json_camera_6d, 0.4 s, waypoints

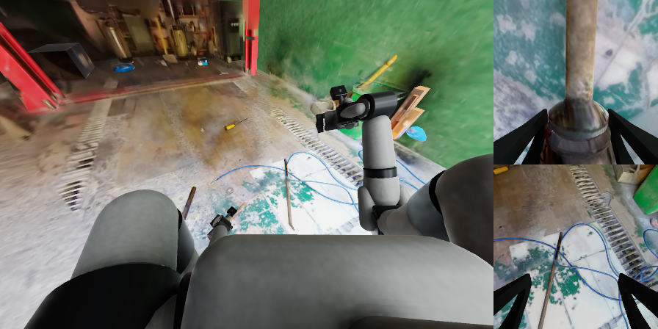R 333 -166 597, 10 -11 99, 98 -14 -12, 89. L -136 360 849, -2 49 87, 79 54 -29, 61. Base. Camera 903, 0 -69 -73
{"right": {"position": [0.333, -0.166, 0.597], "rotation": [-0.152, -0.984, -0.090, 0.983, -0.141, -0.117], "gripper": 0.089}, "left": {"position": [-0.136, 0.360, 0.849], "rotation": [0.618, -0.678, 0.397, 0.786, 0.544, -0.294], "gripper": 0.061}, "base": [0.000, 0.000, 0.000]}

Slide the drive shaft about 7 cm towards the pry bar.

{"right": {"position": [0.333, -0.166, 0.597], "rotation": [-0.152, -0.984, -0.092, 0.983, -0.141, -0.115], "gripper": 0.089}, "left": {"position": [-0.102, 0.361, 0.849], "rotation": [0.617, -0.682, 0.394, 0.787, 0.544, -0.291], "gripper": 0.019}, "base": [0.000, 0.000, 0.000]}
